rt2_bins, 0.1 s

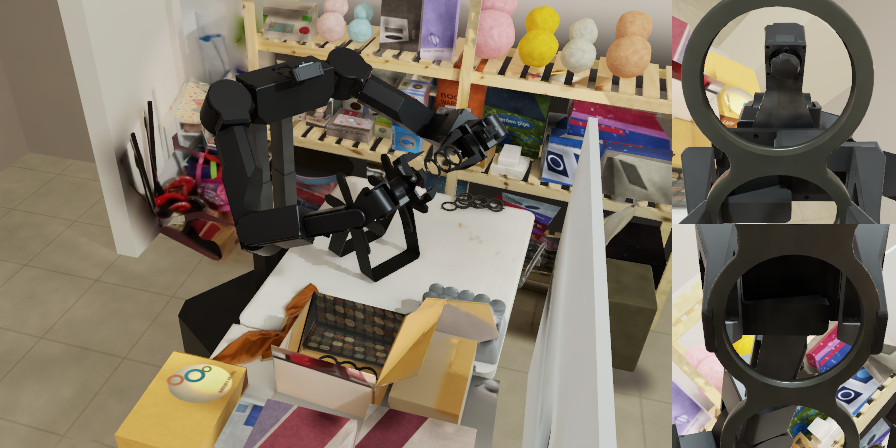R 597 94 430, 0 98 21, 71 15 -69, 83. L 632 107 464, 1 -98 -20, -70 -15 70, 50. Base. Camera 1571 -960 1233, -65 51 -56, 61 79 0

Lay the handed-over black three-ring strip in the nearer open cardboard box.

0 128 128 128 128 128 128 40 128 128 128 128 128 128 155 128 128 128
